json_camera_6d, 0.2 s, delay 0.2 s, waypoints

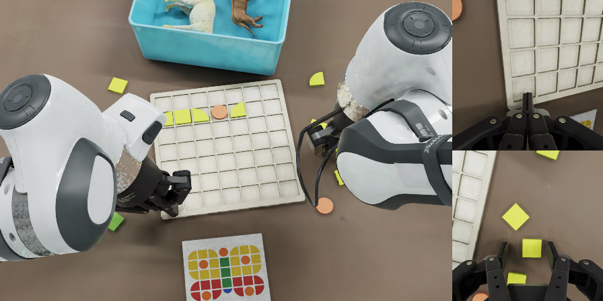R 175 -12 956, -7 32 94, 92 -36 19, 54. L -79 84 903, 36 39 85, 93 -25 -28, 0. Camera 860, 0 -46 -89
{"right": {"position": [0.175, -0.012, 0.956], "rotation": [-0.396, -0.877, 0.273, 0.916, -0.355, 0.187], "gripper": 0.054}, "left": {"position": [-0.079, 0.084, 0.903], "rotation": [-0.103, -0.887, 0.451, 0.926, -0.251, -0.281], "gripper": 0.000}}

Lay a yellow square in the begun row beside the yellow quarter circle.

{"right": {"position": [0.183, -0.010, 0.954], "rotation": [-0.384, -0.890, 0.245, 0.921, -0.349, 0.175], "gripper": 0.054}, "left": {"position": [-0.076, 0.093, 0.908], "rotation": [-0.111, -0.882, 0.458, 0.922, -0.263, -0.283], "gripper": 0.000}}
